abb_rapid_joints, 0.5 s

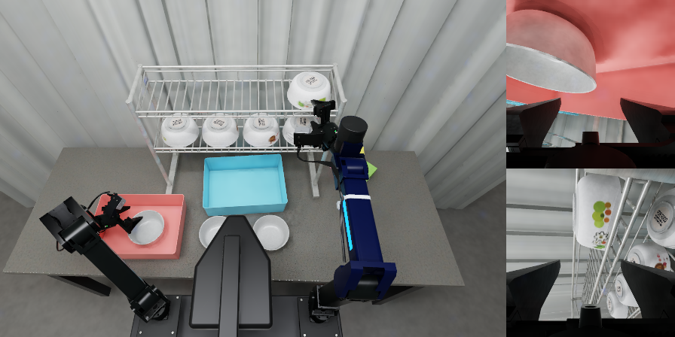R joints -2 85 86 -11 -20 -101, 482 -218 519, 93 32 -18, -14 -13 -98, 78. L joints 48 133 76 -36 53 82, 349 437 90, 57 -55 -61, 59 79 -17, 83. Camera -119 -47 1142, 55 1 -84, 1 -100 -1
T_ROB_R: MoveAbsJ [-2.2,84.8,86.5,-11.2,-19.7,-101.4], vmax, fine, tool0;
T_ROB_R: g_MoveTo 77.5;
T_ROB_L: MoveAbsJ [48.2,133.5,76.4,-35.8,53.3,82.2], vmax, fine, tool0;
T_ROB_L: g_MoveTo 83.2;

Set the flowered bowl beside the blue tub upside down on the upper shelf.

T_ROB_R: MoveAbsJ [-1.0,80.9,72.3,-4.4,-17.0,-87.5], vmax, fine, tool0;
T_ROB_R: g_MoveTo 83.8;
T_ROB_L: g_MoveTo 83.4;
